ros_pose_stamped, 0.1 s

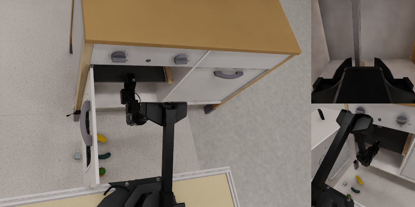R 457 -10 333, 100 -4 2, -2 0 100, 34. Camera 40 242 1112, 35 -37 -86, -16 -93 34
pose: {position: {x: 0.4568, y: -0.0100, z: 0.3333}, orientation: {x: 0.507, y: 0.483, z: 0.495, w: 0.514}}
gripper: {position: 0.0345}

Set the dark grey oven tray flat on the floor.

pose: {position: {x: 0.4573, y: -0.0112, z: 0.3264}, orientation: {x: 0.513, y: 0.490, z: 0.488, w: 0.508}}
gripper: {position: 0.0000}
